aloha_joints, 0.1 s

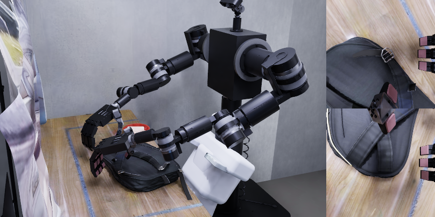R joints 162 -97 -139 -21 56 18 -9, 707 -51 105, 1 88 -47, 73 -33 -59, 99, tips -33 87 165, 22 190 211, 18 217 187, 20 237 157. L joints 32 99 47 26 -33 -43 -97, 710 207 104, -17 -87 -47, -79 -16 60, 99, tips -29 -94 162, 17 -200 201, 11 -224 176, 11 -243 145. Camera 1022 1682 915, -32 -88 -34, -94 34 0
[0.566, 1.729, 0.823, 0.454, -0.574, -0.755, -1.693, 0.81, -0.029, -0.094, 0.162, 0.017, -0.200, 0.201, 0.011, -0.224, 0.176, 0.011, -0.243, 0.145, 2.821, -1.701, -2.418, -0.369, 0.980, 0.318, -0.157, 0.84, -0.033, 0.087, 0.165, 0.022, 0.190, 0.211, 0.018, 0.217, 0.187, 0.020, 0.237, 0.157]

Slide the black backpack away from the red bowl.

[0.571, 1.705, 0.783, 0.326, -0.646, -0.681, -1.560, 0.81, -0.030, -0.094, 0.162, 0.016, -0.199, 0.201, 0.011, -0.224, 0.176, 0.011, -0.242, 0.145, 2.833, -1.755, -2.658, -0.224, 1.397, 0.203, -0.347, 0.84, -0.032, 0.087, 0.165, 0.023, 0.191, 0.211, 0.019, 0.217, 0.187, 0.020, 0.237, 0.157]
